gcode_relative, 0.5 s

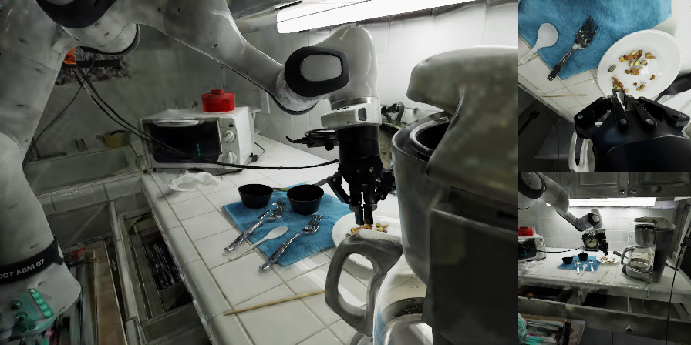R 573 -365 75, -17 -30 -94, 92 -40 -4, 15. Camera 162 -696 374, 47 81 -36, 85 -52 -7

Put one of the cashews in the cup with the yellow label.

G91 G1 X-13.7 Y72.5 Z0.0 A3.6 B-1.3 C2.5 S0.1
